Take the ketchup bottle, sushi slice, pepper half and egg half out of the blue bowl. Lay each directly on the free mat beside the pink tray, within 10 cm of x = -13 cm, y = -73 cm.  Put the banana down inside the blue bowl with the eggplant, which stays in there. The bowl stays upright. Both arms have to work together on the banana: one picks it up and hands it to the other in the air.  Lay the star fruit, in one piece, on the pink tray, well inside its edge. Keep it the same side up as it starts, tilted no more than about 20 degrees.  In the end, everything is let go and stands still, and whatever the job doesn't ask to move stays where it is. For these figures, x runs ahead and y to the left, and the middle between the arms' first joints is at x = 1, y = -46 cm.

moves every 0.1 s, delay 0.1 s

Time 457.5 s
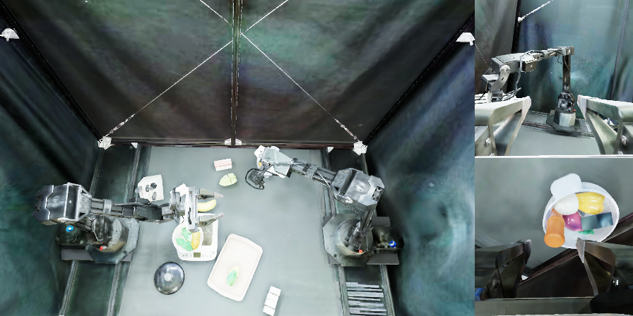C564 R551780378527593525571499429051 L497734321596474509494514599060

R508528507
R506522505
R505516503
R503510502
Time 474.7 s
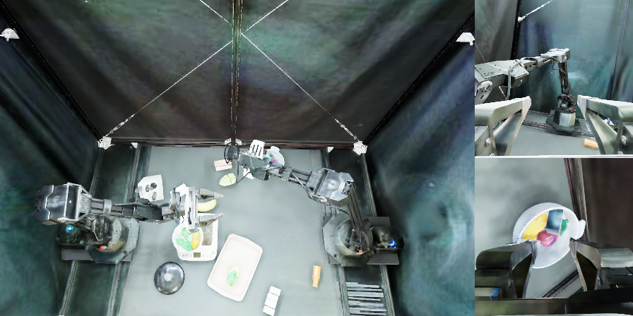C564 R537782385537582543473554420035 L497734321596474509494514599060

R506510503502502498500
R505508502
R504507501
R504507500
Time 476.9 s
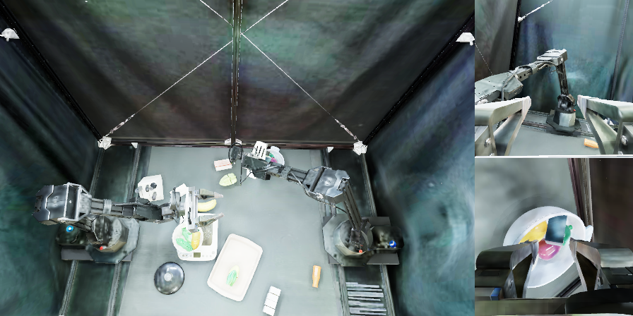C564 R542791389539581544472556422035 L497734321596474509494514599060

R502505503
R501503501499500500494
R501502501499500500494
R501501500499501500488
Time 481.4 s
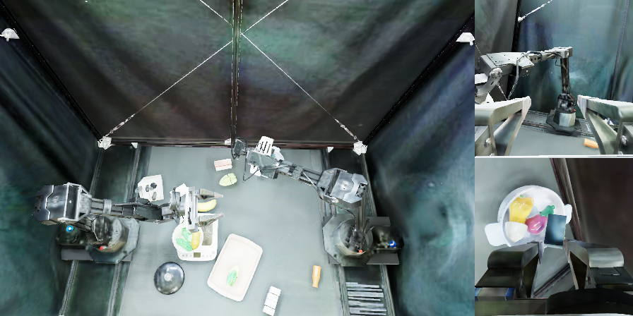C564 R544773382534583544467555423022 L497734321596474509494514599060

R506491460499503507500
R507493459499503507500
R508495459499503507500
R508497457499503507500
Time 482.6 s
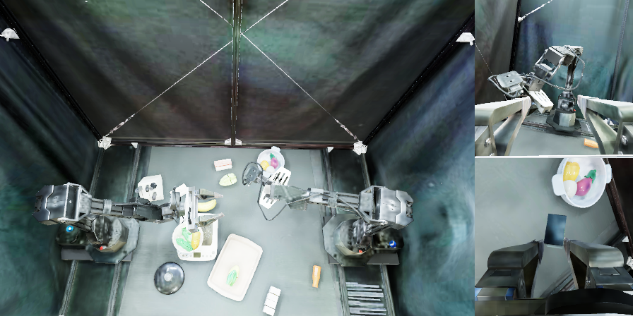C564 R547766347514590542447543426022 L497734321596474509494514599060

R505514469498501503500
R507516471499501503500
R508518468499503504500
R508519460499503505500
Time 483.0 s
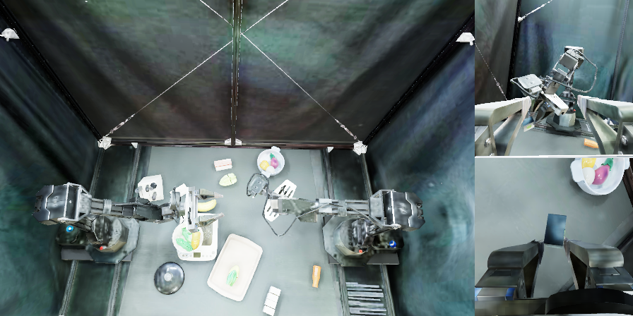C564 R548769334506591540441536428022 L497734321596474509494514599060

R507516470
R507517471500501502500
R508518468500503504500
R508519461500502505500
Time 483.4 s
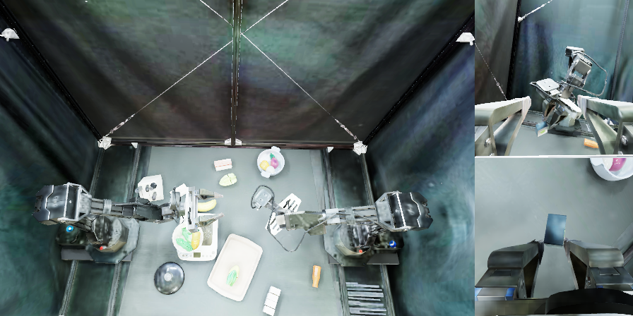C564 R549771324501592540437531429022 L497734321596474509494514599060

R507516472
R508517473500501502500
R509518470500503503500
R509520462501502504500
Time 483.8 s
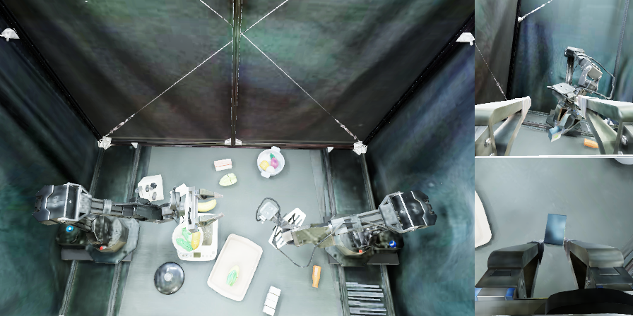C564 R550774312494592539432525431022 L497734321596474509494514599060

R508517473501501502500
R508517474501501502500
R509518472501503503500
R510519464502502504500
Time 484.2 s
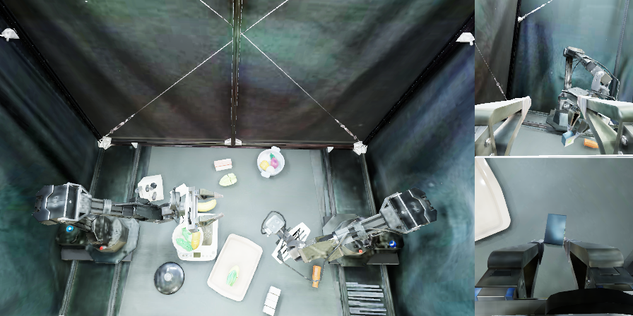C564 R551777299486592538428517433022 L497734321596474509494514599060

R509517474
R509519475503500501500
R510522474503502502500
R511524466503502503500
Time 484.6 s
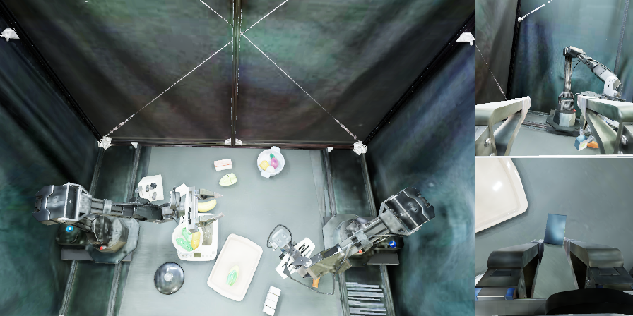C564 R553780288480590538425511435022 L497734321596474509494514599060

R510521477504501501500
R509521478504501501500
R507523475504502503500
R508525467504502505500
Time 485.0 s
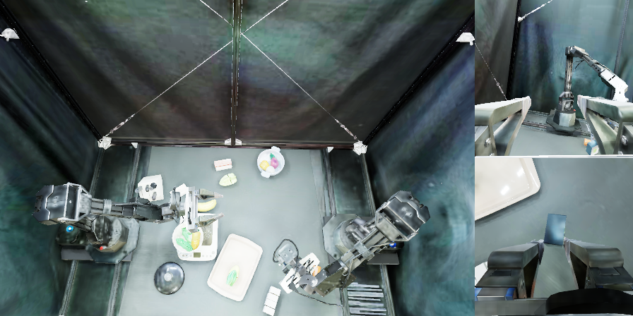C564 R555785277475589539423506437022 L497734321596474509494514599060

R506520476504500503500
R506528488504500502500
R506539498505502502500
R508538502505502501500
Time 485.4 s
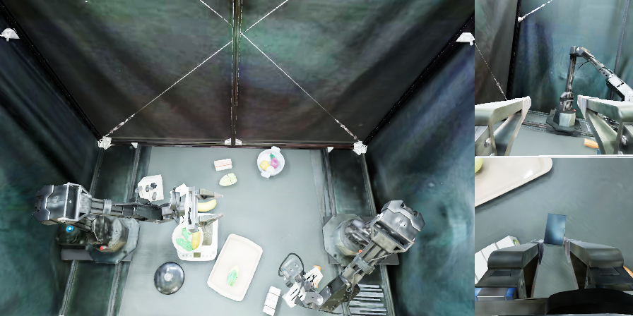C564 R556792269470587539421500439022 L497734321596474509494514599060

R509533505505500499500
R508528508505499498500
R506523509505500498500
R507518510504500497500
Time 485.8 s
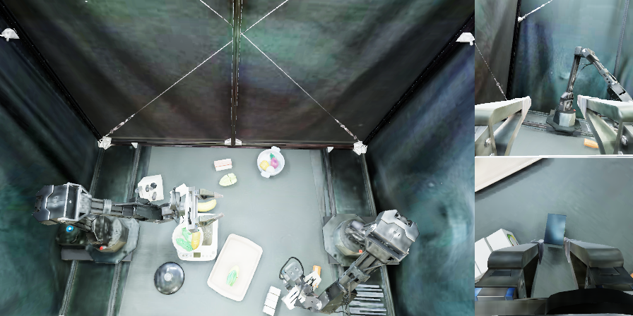C564 R556799268468586540421499439022 L497734321596474509494514599060

R507514510504500497515
R507513510504500497515
R507511511505500497511
R507510510505501497500
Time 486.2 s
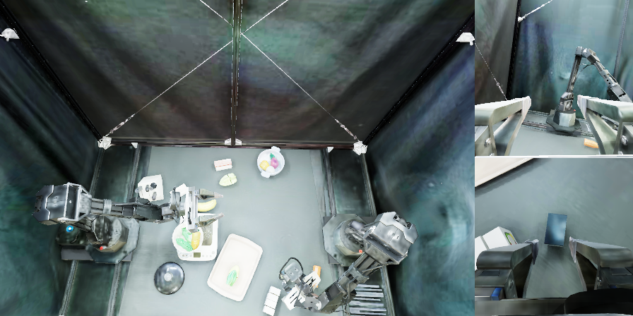C564 R556800267468586540421499438036 L497734321596474509494514599060

R507510510504501497500
R507510510504501497500
R507510510504500497500
R505498505503500498500
R503486499501501499500
R504473497501501500524
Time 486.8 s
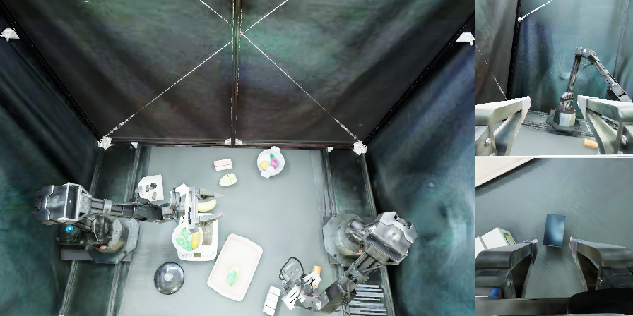C564 R556798268468586540421499439036 L497734321596474509494514599060

R505465496501500500524
R506456500502500499514
R504450502503500498500
R503468503503501498500
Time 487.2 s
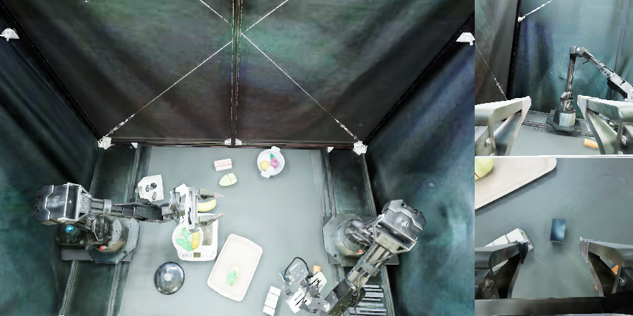C564 R557781265467586538421497439059 L497734321596474509494514599060

R502488503
R502502503503500498500
R502505503503500498500
R502506503503500498500
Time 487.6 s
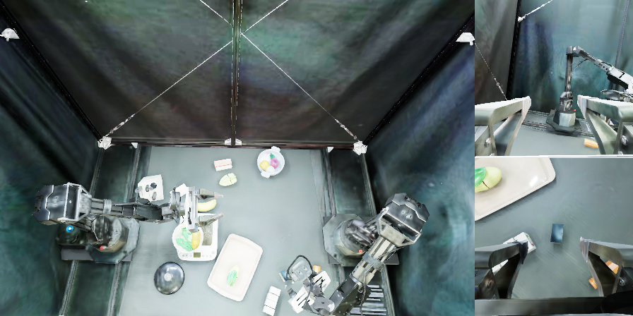C564 R557776266467586539421497439059 L497734321596474509494514599060

R502506503503500498500
R502506502
R502506502
R501506502
R501506502
R501506502
R501506502
R501506502
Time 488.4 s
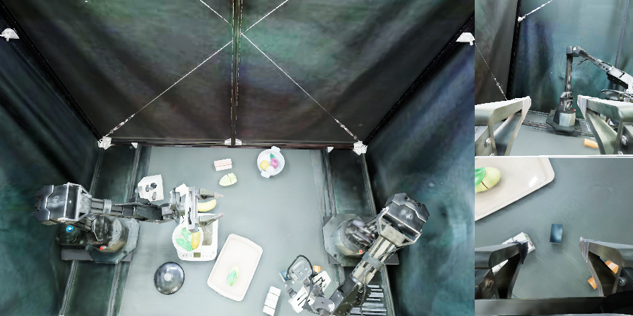C564 R557776266467586539420498440059 L497734321596474509494514599060

R501504501
R501503501
R500502501
hold
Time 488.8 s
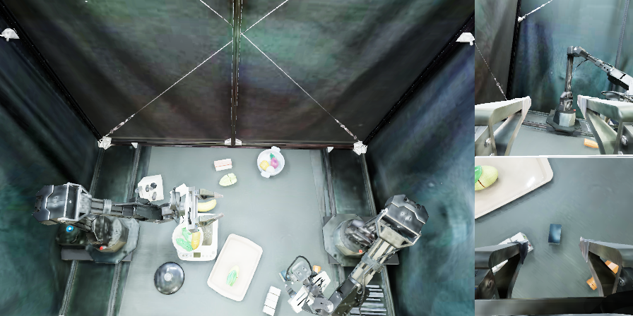C564 R558777266468586541420499439059 L497734321596474509494514599060

hold
R500501510499501500494
R499501520497502499494
R498501534496504499489
R497500542495507499492
R498501541495507499495
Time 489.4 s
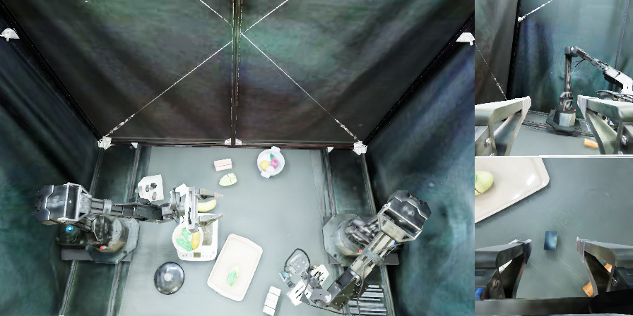C564 R557777272469587538420498440049 L497734321596474509494514599060

R499501541495507498500
R499501543494507498500
R499502541495506498500
R500502541495507498500
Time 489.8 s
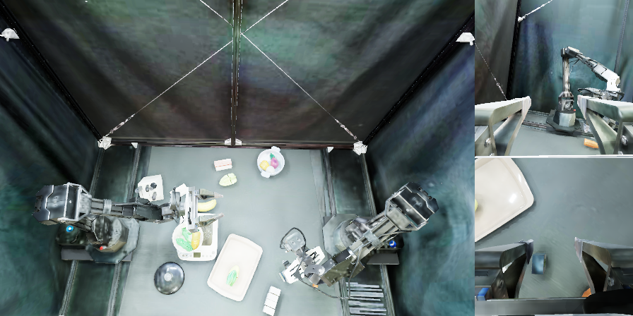C564 R555777288474590534415496447047 L497734321596474509494514599060

R500503542494507498500
R500503534495506499500
R500503535495506499500
R500503536495506498500
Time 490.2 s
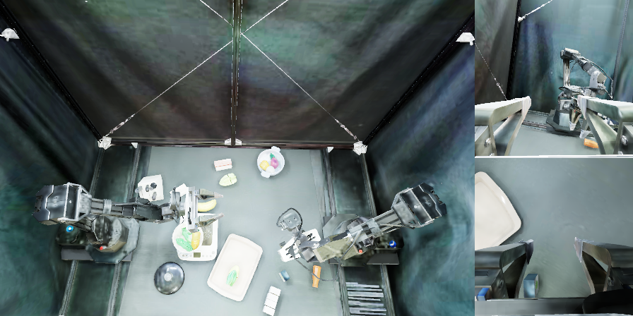C564 R554777300477593530413494451047 L497734321596474509494514599060

R500502531496506498500
R500502533495507499500
R499502534494506499500
R499501531495506500500
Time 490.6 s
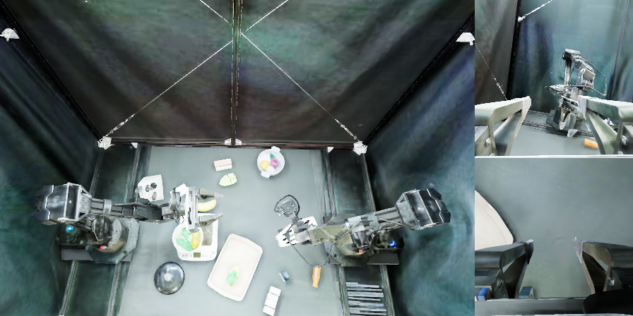C564 R554777310481594527411494456047 L497734321596474509494514599060

R498501532495507500500
R495500533494506500500
R496500531495506500500
R496499533495507500500
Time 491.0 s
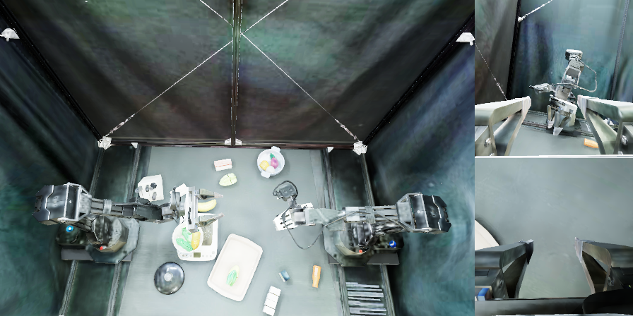C564 R554777323484596522407493463047 L497734321596474509494514599060

R494499535494506500500
R494499536495507500500
R495499539495508500500
R494500539494507500500
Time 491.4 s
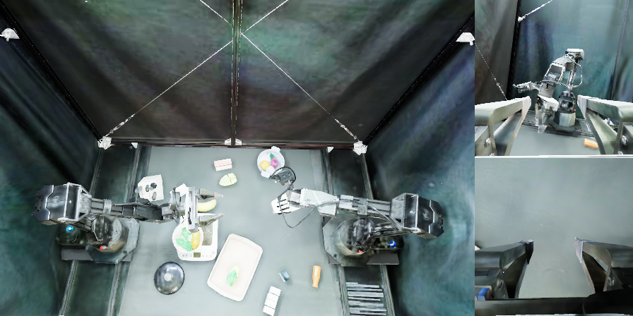C564 R553777334486598517406493468047 L497734321596474509494514599060

R495499542494507499500
R496499544494508500500
R495499544494508500500
R495499544493508500500
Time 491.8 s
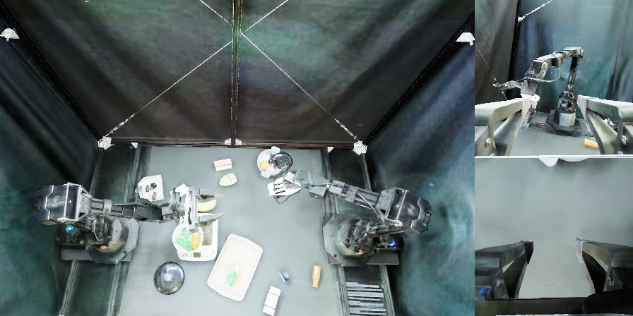C564 R551777348490599511404493475047 L497734321596474509494514599060

R495498544494508500500
R495498544494508500500
R495498545494507500500
R496498531496505501500
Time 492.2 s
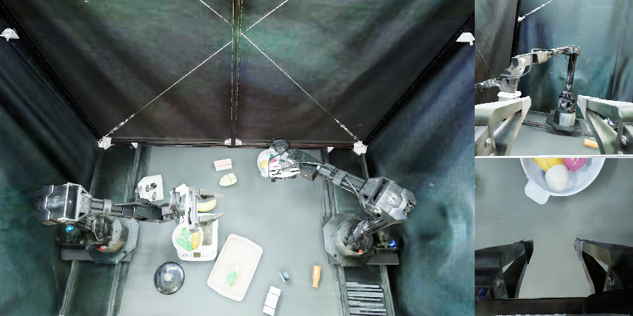C564 R550777361492600505402493481047 L497734321596474509494514599060

R497499530496506501500
R495499534496506500500
R496500538496506500500
R499499531497505501500
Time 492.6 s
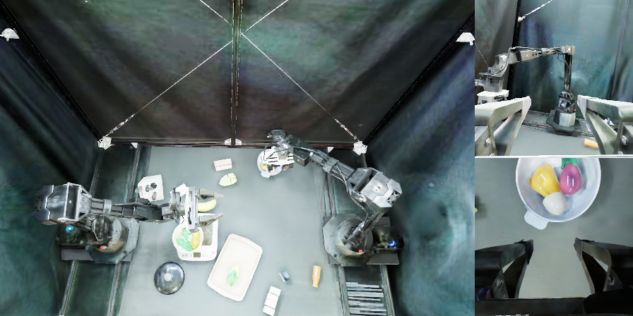C564 R549778373494600499401494488047 L497734321596474509494514599060

R499507519498504501500
R497511511498504501500
R497513507499503501500
R497511507499503502500
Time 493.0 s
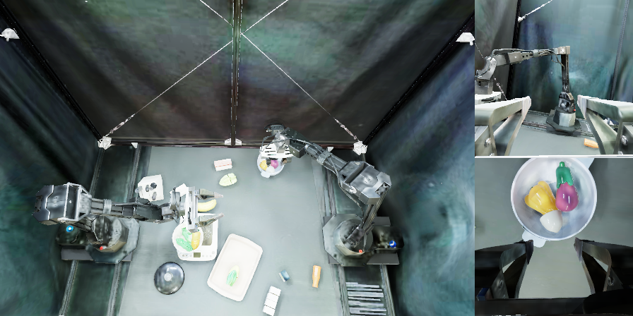C564 R548782377495600496401495490047 L497734321596474509494514599060

R498508506500503502500
R499507506500504502500
R499506505500503502500
R500506505499503501500
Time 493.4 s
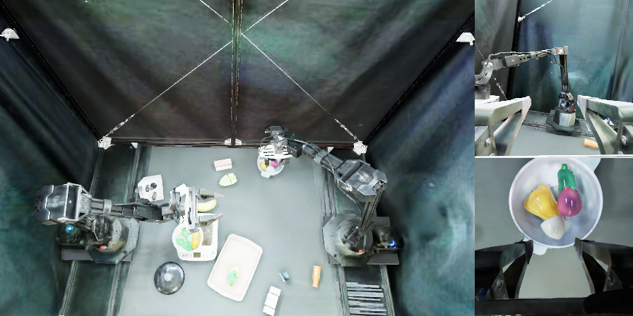C564 R547786378495600496401495491047 L497734321596474509494514599060

R501507504499503501500
R500505505500503501500
R500501504500503502500
R500499504500503502500
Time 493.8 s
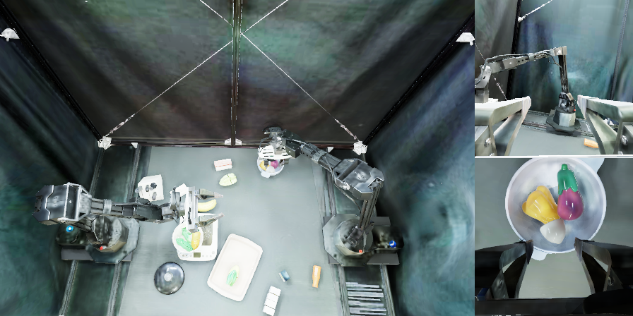C564 R547789379496600494400495492047 L497734321596474509494514599060

R501498504500503502500
R501497504501503502500
R501497503
R501497503
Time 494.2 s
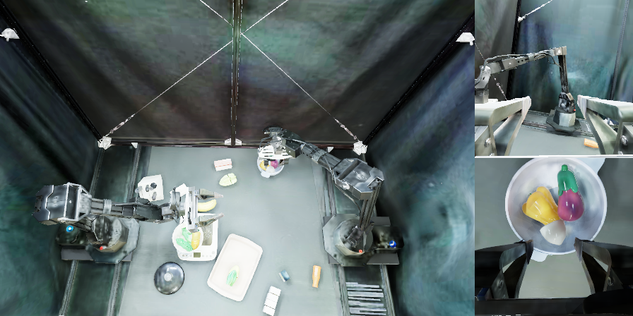C564 R547789379495600494400494492047 L497734321596474509494514599060

R502497502
R502497502
R502497502
R502497502
R502497502
R502497502
R501497502
R501497501
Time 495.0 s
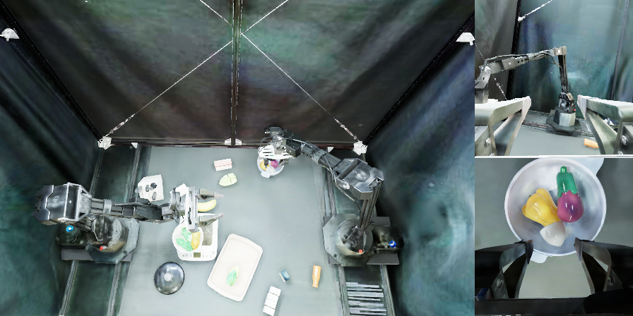C564 R547789379494600494400494494047 L497734321596474509494514599060

R500496500
R500497500
R499496500
R499506500
R499516500500500500500
R498526499
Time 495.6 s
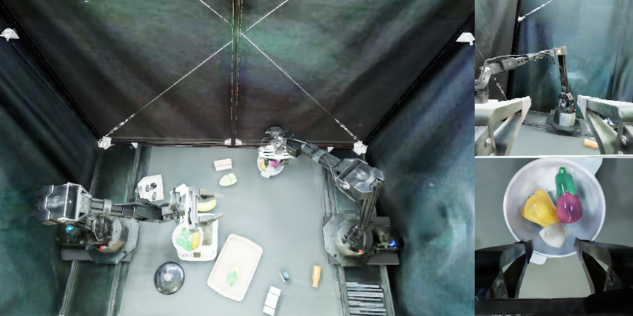C564 R547790380493600495400493495047 L497734321596474509494514599060

R498534497
R498530496
R499523496
R498515497
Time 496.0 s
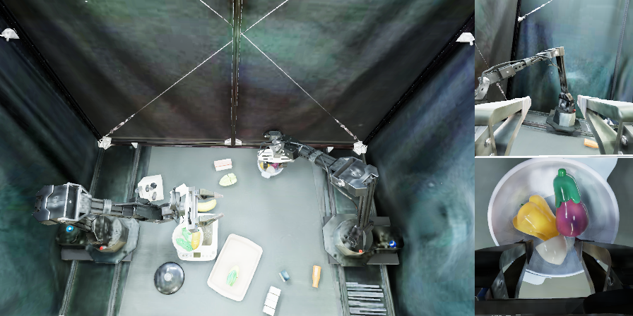C564 R547799380494600495400493496047 L497734321596474509494514599060

R498510497
R498506497499499499494
R499504496499499499494
R499504496499499499488
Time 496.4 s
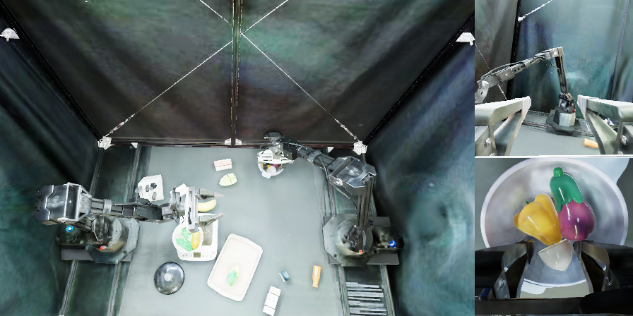C564 R547801380494600495400494496042 L497734321596474509494514599060

R498503497499499500488
R499503496499499500488
R499503496499499500488
R499503497499499499494
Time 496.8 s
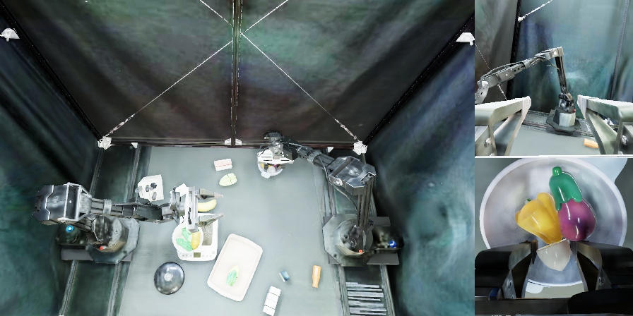C564 R547801380494600495400493496036 L497734321596474509494514599060

R499503497499499499494
R495493500500499500494
R492484503501499501504
R489474505
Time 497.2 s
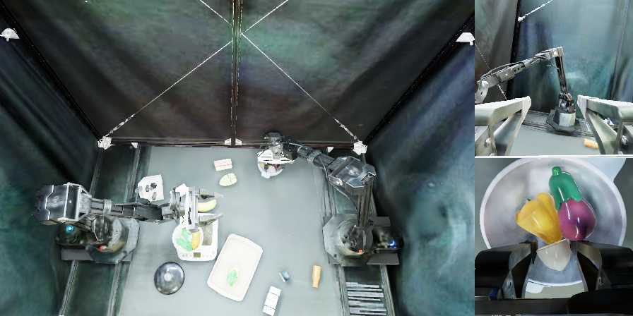C564 R547801380494600494400494496036 L497734321596474509494514599060

R488467505502499502500
R490455504502498502500
R492448502502498501500
R493460501
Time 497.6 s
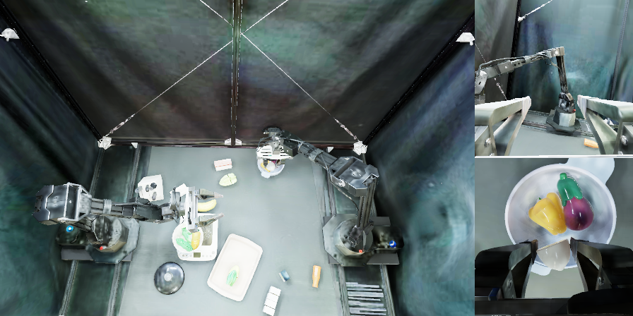C564 R546791381494600494400494496036 L497734321596474509494514599060

R494478500
R494489500
R494492500
R494492500
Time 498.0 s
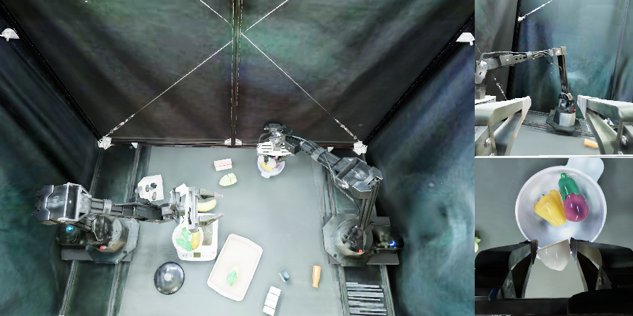C564 R545785381494600494400494496036 L497734321596474509494514599060

R494492500502499502500
R494492500502499502500
R494493500
R495494500
R495494500
R495494500
R495494500
R495494500
R495494500
R495494500
R496494500
R496494500
R496494500
R496495500
R496495500
R497496501
R498497501
R499498501
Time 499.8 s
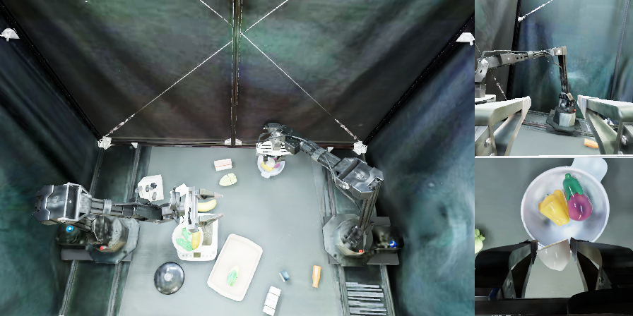C564 R544784381493600495400493495036 L497734321596474509494514599060

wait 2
R502496489499498499500
R504492479499496498500
R506489467498493497500
R508489460497491496500
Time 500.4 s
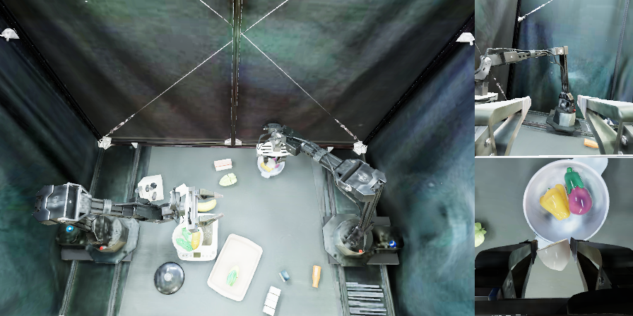C564 R544780376494600495401493491036 L497734321596474509494514599060

R510489459496491496500
R511491458496491496500
R512494457496491495500
R512495456496491495500
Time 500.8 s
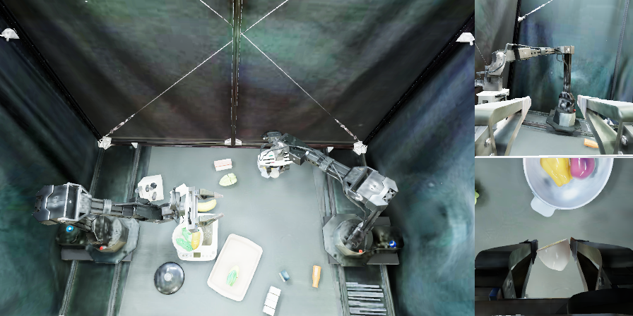C564 R547776364497600492402496483036 L497734321596474509494514599060

R509498468497493496500
R510502468496493496500
R512504465496493495500
R512504457496491494500
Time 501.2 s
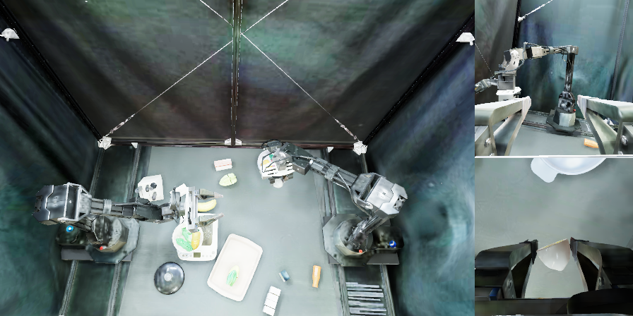C564 R549773352501599489403499475036 L497734321596474509494514599060

R509505467497493495500
R509508468496493496500
R512512465496493495500
R513513458496492494500
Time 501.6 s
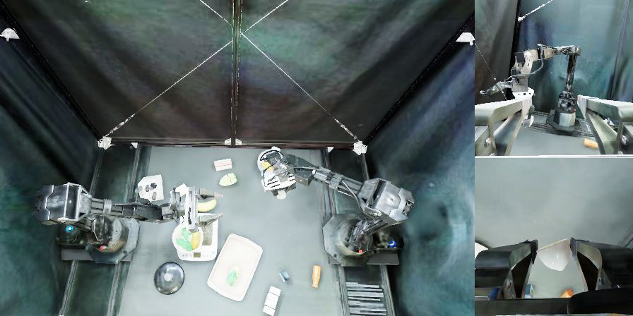C564 R552773341506599487406501466036 L497734321596474509494514599060

R509511467496494495500
R509512468496494495500
R511514465496494495500
R512515458496492495500
